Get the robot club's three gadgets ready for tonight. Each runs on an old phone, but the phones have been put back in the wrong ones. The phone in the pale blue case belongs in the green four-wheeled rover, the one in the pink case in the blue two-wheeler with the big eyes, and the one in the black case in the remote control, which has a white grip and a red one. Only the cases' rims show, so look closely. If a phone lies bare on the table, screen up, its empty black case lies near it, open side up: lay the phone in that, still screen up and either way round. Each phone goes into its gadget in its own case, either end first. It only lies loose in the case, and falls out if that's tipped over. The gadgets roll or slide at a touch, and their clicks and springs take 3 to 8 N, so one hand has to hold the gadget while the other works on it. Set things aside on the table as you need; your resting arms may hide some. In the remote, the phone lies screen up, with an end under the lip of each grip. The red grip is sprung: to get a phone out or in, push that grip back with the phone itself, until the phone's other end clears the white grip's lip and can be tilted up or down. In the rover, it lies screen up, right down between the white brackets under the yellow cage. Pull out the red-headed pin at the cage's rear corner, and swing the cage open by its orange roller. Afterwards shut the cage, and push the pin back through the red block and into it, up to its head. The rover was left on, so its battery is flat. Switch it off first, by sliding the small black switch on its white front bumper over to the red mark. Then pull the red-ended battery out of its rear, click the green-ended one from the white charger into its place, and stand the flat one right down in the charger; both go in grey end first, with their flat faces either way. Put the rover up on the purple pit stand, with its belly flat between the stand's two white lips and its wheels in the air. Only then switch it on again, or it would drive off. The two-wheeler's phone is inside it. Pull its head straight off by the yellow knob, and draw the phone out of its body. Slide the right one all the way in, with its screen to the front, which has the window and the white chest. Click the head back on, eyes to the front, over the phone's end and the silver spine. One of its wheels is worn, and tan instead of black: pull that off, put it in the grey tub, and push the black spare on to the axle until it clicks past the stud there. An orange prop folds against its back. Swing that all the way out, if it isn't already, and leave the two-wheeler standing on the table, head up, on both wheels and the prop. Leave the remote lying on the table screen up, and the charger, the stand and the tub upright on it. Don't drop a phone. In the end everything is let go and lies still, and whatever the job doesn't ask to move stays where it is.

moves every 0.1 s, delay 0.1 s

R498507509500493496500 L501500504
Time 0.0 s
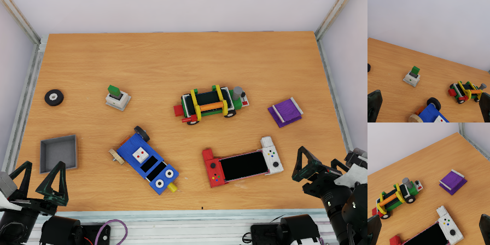C568 R577649294503542591592535480093 L428640285515513598593464490093

R495514518500486491500 L502500508499501501500
R492520527501479487500 L503500512499501502500
R477516534503466484500 L503498515499501503500
R471511537506461482494 L503496517
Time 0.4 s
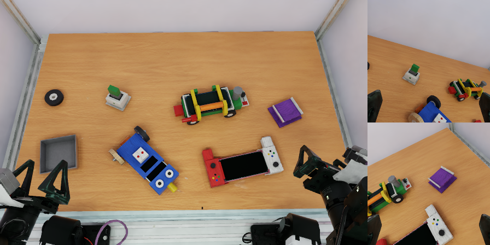C568 R579658298502548588594528483093 L429642287517517597593464490093

R478508537508464481494 L503492516502500503500
R482507536509467481494 L503491516503501503500
R486506535510469481500 L503490516504501503500
R487507535510470481500 L504490517504502503500
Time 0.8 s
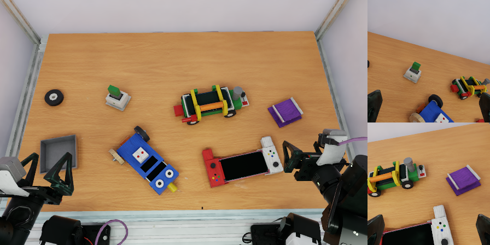C568 R573666309479551584598514516085 L430642292516520597594466491093

R488508534510471481500 L504490518504502504500
R488508534511471481500 L506489521503503504495
R488509533511471481500 L509490522503505504495
R487510533511470481494 L510491524503505504495
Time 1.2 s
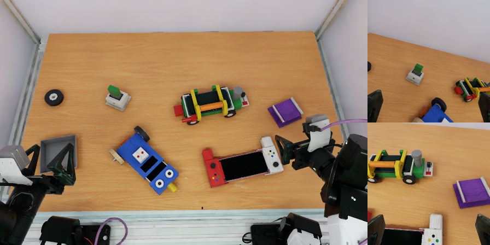C568 R572673319467554577592501538084 L430643298515523596595469492088

R486510532511470481494 L509490524504505504500
R486509532511469481494 L509491524505505505500
R486505533512470482500 L509491524505505505500
R487499535514469482500 L509492523505505505500
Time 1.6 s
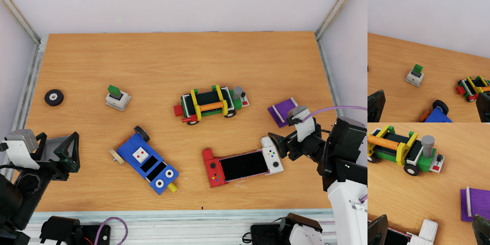C568 R570683325458561567581493558078 L432643304517526595596472491087

R487498536514469482500 L509492523504505504500
R487501535513470483495 L508494524504505504493
R487504533512470483495 L508495525504505504493
R487502529511473486495 L510499532504507505491
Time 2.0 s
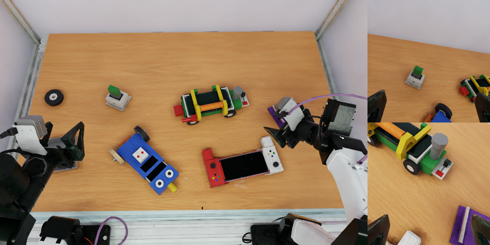C568 R568688335451566557561479576074 L433645311518529594596476489080

R489501526510475487500 L510503538504507506495
R489500522508478489500 L509505543504507507500
R490498515506482492500 L507500533505506506500
R490501512504483493500 L506499531506506505495
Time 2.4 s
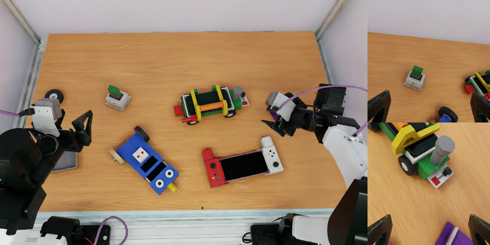C568 R566691343448569551541468585072 L436653324521538590597481485075

R490504511503483493500 L506502532507506505495
R490506514502482492500 L506505536507507506500
R491505511502485493500 L505505531506506505500
R491505511502485492500 L504507529506506505494
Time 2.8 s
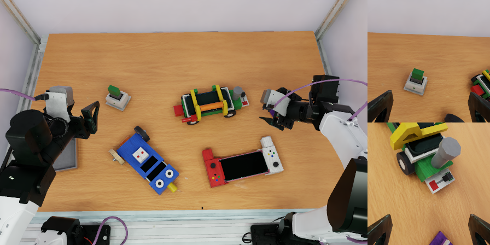C568 R565694348446571545528465589072 L437660333523541588597485482072

R492506511502485492500 L504507528507507505494
R492508514501484491500 L504511533507507505500
R493506511501486492500 L503510527505506504500
R493507509500486492494 L503512525506507504495
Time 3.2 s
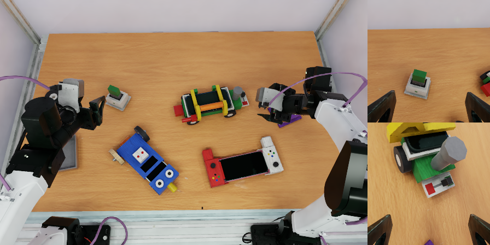C568 R563698353447575539513462592071 L438669342526545586597489477065

R493507509500485492494 L503511524507507504495
R492508513500484491500 L502518528506508504500
R493508509500486492500 L502515522505507504500
R493508507500486492500 L502516520506507504495
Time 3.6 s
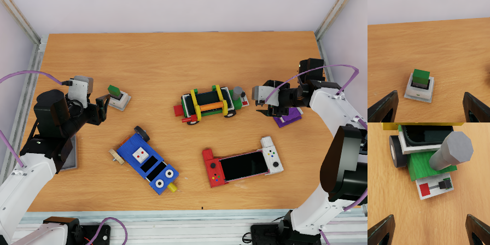C568 R562702357448579533499461592066 L439679348528548583596492473061

R493508508500485492500 L502515519507507504495
R493509512500484491500 L502521521506508504500
R493508509499486492500 L500519518505506503500
R494504501498490495500 L500514515506506503495
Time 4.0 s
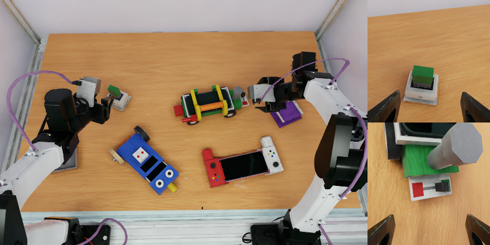C568 R561705362451583528485461591066 L439690353530551580595494468056

R495499495498493497500 L501507513507506502495
R496496495499496499500 L501505512507506502500
R496496496499497500500 L500505510506505501500
R495495497499497500500 L500502509506504501500
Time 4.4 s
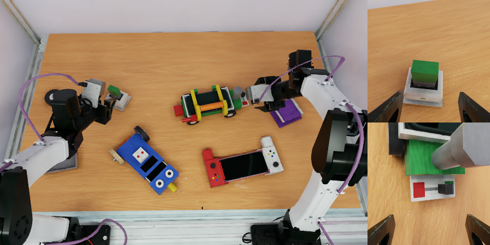C568 R561706362452584526482462591066 L439695355531552580594496465053

R496495497 L500500508506504501500
R496496498 L500499507506504501500
R498499498 L499499506505504500500
L499499506505504500500
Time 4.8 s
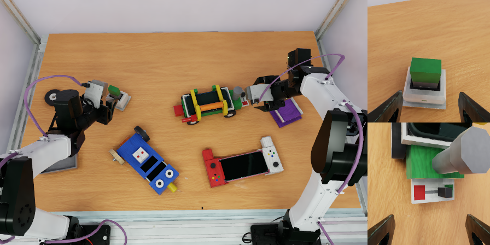C568 R560705361451584524480463591066 L439698356532552579593498464053

L499499506505503500500
L500497505505503500500
L500494504505503500500
L500492503505503500500
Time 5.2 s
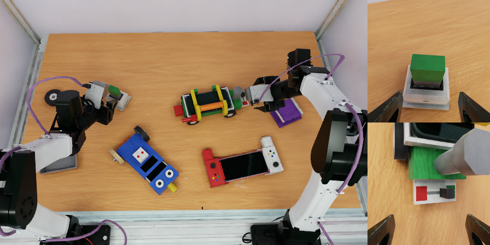C568 R560705361451584524480463591066 L439700357533552579593498463053

L500492503505502500500
L500492503504502500500
L500493503504502499500
L500494502503502499500
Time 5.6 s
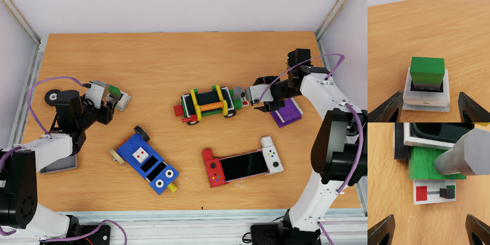C568 R560705361451584524480463591066 L439699357533550580592499462053

L499495502
L500497500
hold
hold
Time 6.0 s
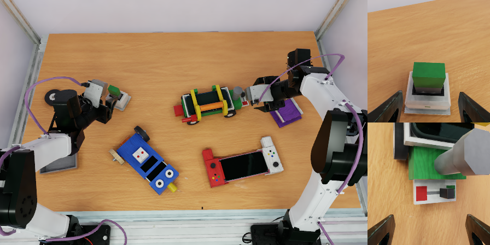C568 R560705361451584524480463591066 L439698358535548580592499461053

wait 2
R493507504
R488513507501500500500
R487514507
R486518506500500501500
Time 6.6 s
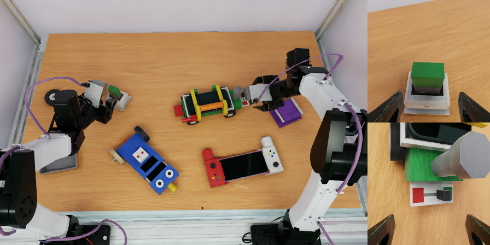C568 R557706363451583525479460589066 L439698358535548580592499460053

R489520505
R492520503
R492520501
R493519500
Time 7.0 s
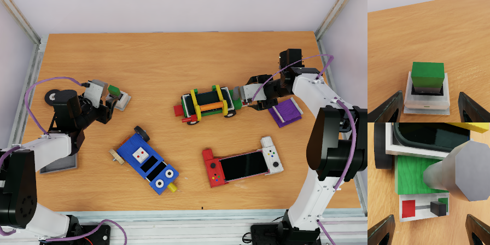C568 R555708364450583526479460589066 L439698358535548580592499460053

R494518500
R496516499498501500485
R498514497498501499485
R498512497498501499491
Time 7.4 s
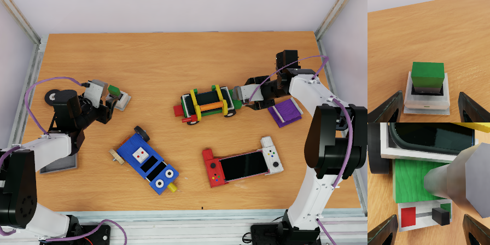C568 R554710365450583525479460589052 L439698358535548580592499460053

R498510498
R498510498
R499510498
R501509498501501500500
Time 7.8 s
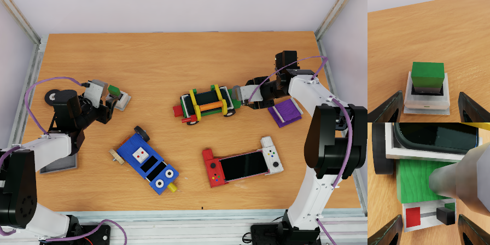C568 R553711364450583525479460589052 L439698358535548580592499460053

R504507497503501500500
R504504497505501501494
R505499497506501501494
R505493498508501502493
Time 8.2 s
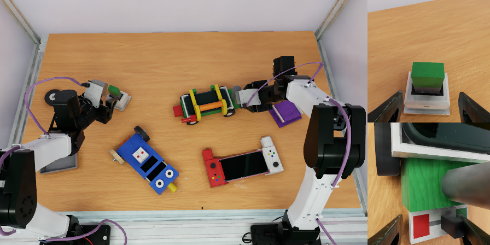C568 R553714364449581528479457588047 L439698358535548580592499460053

R506493496508501501500
R505492495509501501494
R505492494509501502495
R505492494506501502489
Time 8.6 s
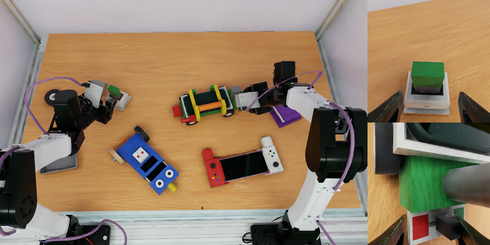C568 R553715364448578536480448583041 L439698358535549580592499460053

R505492496503501502492
R506492496500501501495
R506493496
R506493496
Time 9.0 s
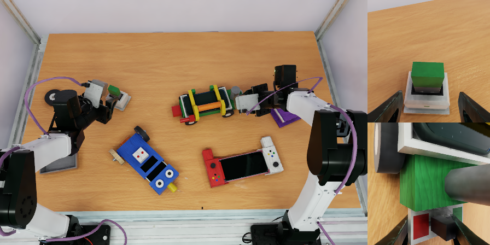C568 R553714364447576538480446581036 L439698358535549580592499460053

R506493496
R506493496
R504493496
R501494496
R498494497
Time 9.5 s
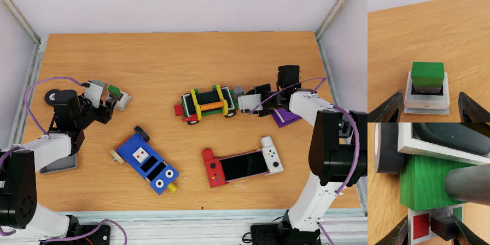C568 R555714363448577538482447583036 L439698358535549580592499460053

R496494498
R496495500
R497496501
R498497502
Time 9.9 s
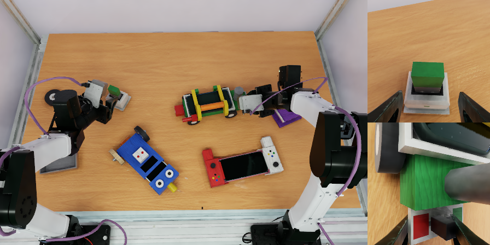C568 R555713362448577537482447583036 L439698358535549580592499460053

R498497503
R498498503
R498498503
R498498503
R498498503
R498498503
R499498503
R498498503
R498498503
R498498503502500500517
R498497503502500500517
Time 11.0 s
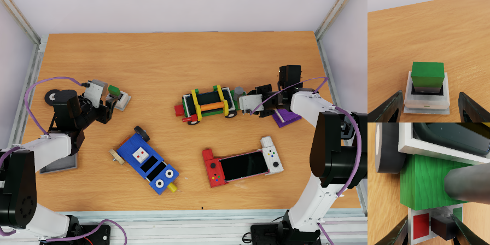C568 R555713362447576537482447583046 L439698358535549580592499461053

R507482497501501500513
R519470490499503499500
R519457488494509500500
R515450490489514501500
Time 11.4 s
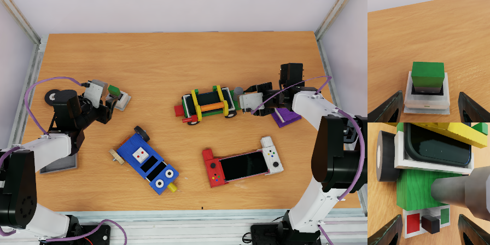C568 R555704361446574539483444581053 L439698358535549580592499461053

R507451494483518503500
R502459493478522504500
R500472491474524503500
R498481489472525503500
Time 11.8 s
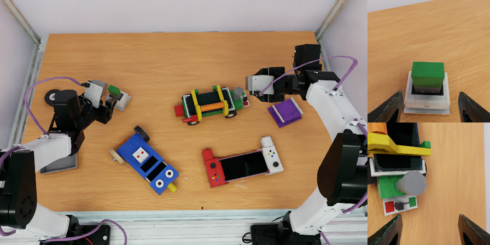C568 R554682363447574541500452587053 L439698358535549580592499461053

R499491489472525502500
R501500491472526502500
R502515492472527501500
R502527495472527501500
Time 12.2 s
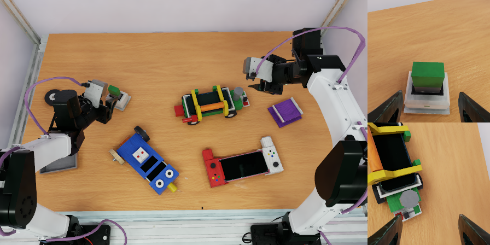C568 R551674362449577539518465592053 L439698358535549580592499461053

R502539497473525500500
R504545500475523500500
R506545501478521499500
R508536501483516497500
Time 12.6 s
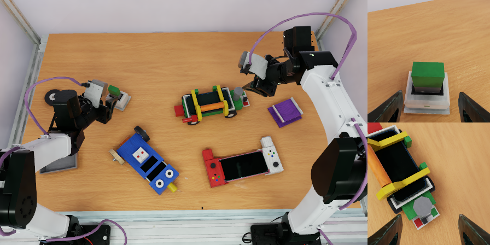C568 R548680361451581532537486592053 L439698358535549580592499461053

R508533501486513496500
R507533501487511496500
R507534502487511496500
R507535502487511496500
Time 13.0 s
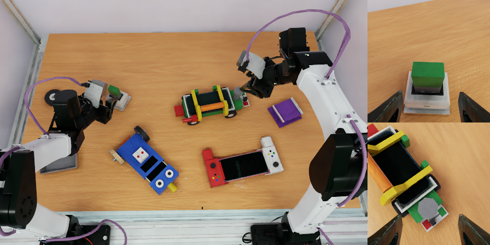C568 R547682361452582531543492590053 L439698358535549580592499461053

R507535502488511496500
R507534502489511496500
R508531502490509495500
R509530502492507495500
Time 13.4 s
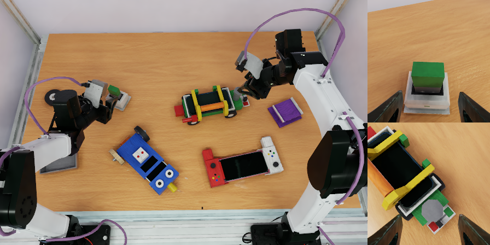C568 R546684361452583529549498587053 L439698358535549580592499461053

R510530502493505494500
R510528502494504494500
R510528502494503494500
R510528502494503494500
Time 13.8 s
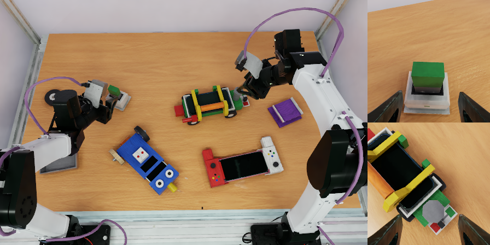C568 R547686361453584528551500586053 L439698358535549580592499461053

R509526501494503494500
R507517500496502495500
R504506500499501497500
R502501499
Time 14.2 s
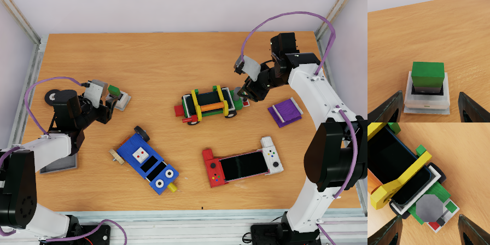C568 R549692362458587526553501585053 L439698358535549580592499461053

hold
hold
R499497500
R499497500
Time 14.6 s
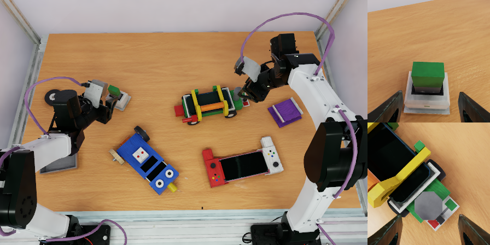C568 R549692362458587525553501585053 L439698358535549580592499461053

R499497500
R499497500
R499497500
R499497500
R499497500
R497501501 L502501504
R496505501501500501500 L503502508501501500500
R493510503 L505504513
R492513503501501501500 L507505517
R493510503 L507504517
R494511504 L507501517
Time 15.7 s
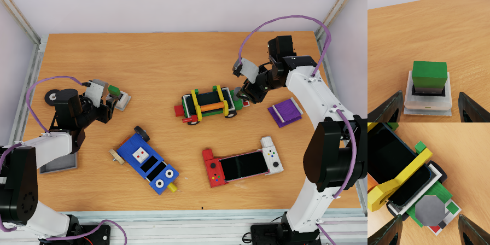C568 R547695362458587526553500585053 L439700359535550579592498461053

R495510505 L507499516503501500500
R495511505 L508500516503501500500
R495513504 L509502516503501500500
R495517503 L510502516503501500500
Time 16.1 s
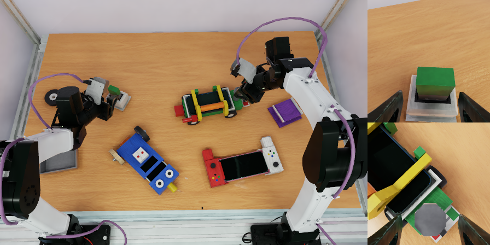C568 R546695363457586528553498585053 L439701362534550580592499461053

R496518503 L510502515503501500500
R498516502 L509499514503501500500
R499514502 L508498511503501500500
R500511501 L507497510503501499500
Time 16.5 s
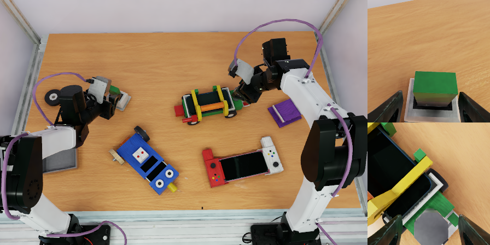C568 R545697364457586528553499585053 L440702363534550580592500461053

R500511500 L507498509503501499500
R500511500 L507498509
R500511500 L507498508
R500510500 L506499507
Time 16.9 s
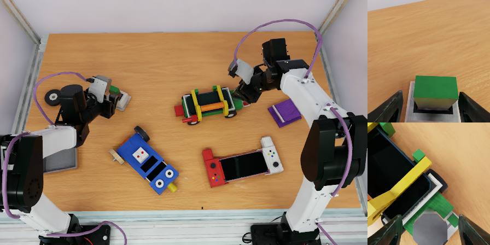C568 R545698364457586528553500585053 L441702365534549580592500461053

R501507499 L504498504
R501502500 L502498503
hold
hold
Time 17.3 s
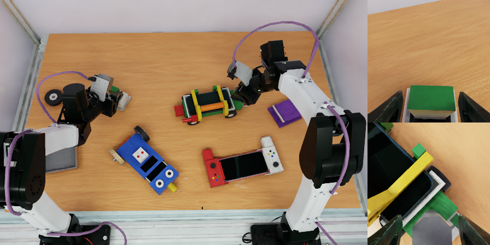C568 R545700363458587527554501584053 L442701366535547581592500460053

hold
R500498501
R500498501
R500498501
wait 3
R500498501500500501463 L500501499499500500467
R500498500500500501463 L500501499499500500467
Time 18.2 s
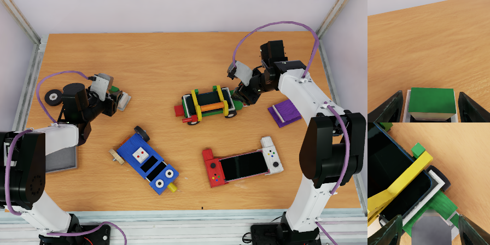C568 R545700364458587527554500584035 L442701366535547581592500460037

R500498500501500500476 L500501499499500500479
R500498500500500501487 L500501499499500500486
R500498500500500501487 L500501499499500500486
R500498500500500501487 L500501499499500500486
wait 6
